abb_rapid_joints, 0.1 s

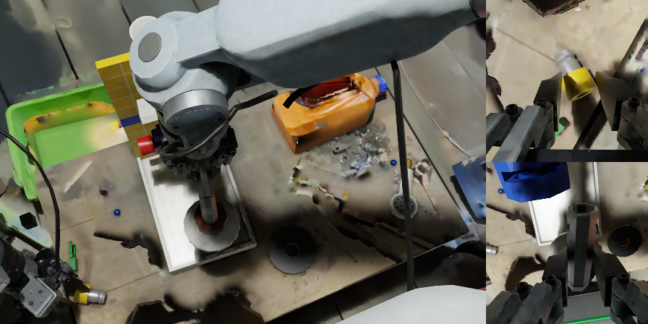R joints 71 75 -103 108 -152 -12 55, 383 -30 246, 2 0 -100, -18 -98 0, 22. L joints -2 -28 60 -93 1 -37 67, 346 219 43, -27 -36 -89, -47 86 -21, 31. Camera 100 30 984, 35 -15 -92, -39 -92 0
T_ROB_R: MoveAbsJ [71.3,75.3,-103.1,107.8,-151.8,-11.5,54.6], vmax, fine, tool0;
T_ROB_R: g_MoveTo 22.3;
T_ROB_L: MoveAbsJ [-2.2,-27.9,59.9,-93.4,0.5,-37.1,66.9], vmax, fine, tool0;
T_ROB_L: g_MoveTo 30.6;

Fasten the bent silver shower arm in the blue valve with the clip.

T_ROB_R: MoveAbsJ [71.3,76.3,-101.4,105.6,-154.8,-18.1,55.2], vmax, fine, tool0;
T_ROB_R: g_MoveTo 0.0;
T_ROB_L: MoveAbsJ [-2.1,-25.3,59.2,-99.6,10.9,-36.5,63.1], vmax, fine, tool0;
T_ROB_L: g_MoveTo 29.9;
